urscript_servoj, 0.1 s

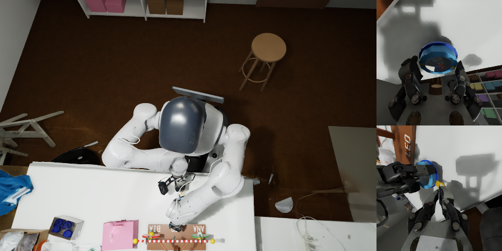R joints -135 85 150 -130 157 -6 -60, 310 26 67, 56 18 -81, -62 -56 -55, 0. L joints -50 -94 59 -89 -85 21 -51, 378 58 47, -13 3 -99, -20 -98 0, 85. Camera 328 77 1340, -31 -8 -95, -25 97 0
servoj([-2.3559, 1.4781, 2.6172, -2.2743, 2.7476, -0.1081, -1.0403]) # right
rq_move(255) # right
servoj([-0.8721, -1.6377, 1.0315, -1.5482, -1.4836, 0.3620, -0.8961]) # left
rq_move(76) # left

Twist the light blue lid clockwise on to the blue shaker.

rq_move(161) # left
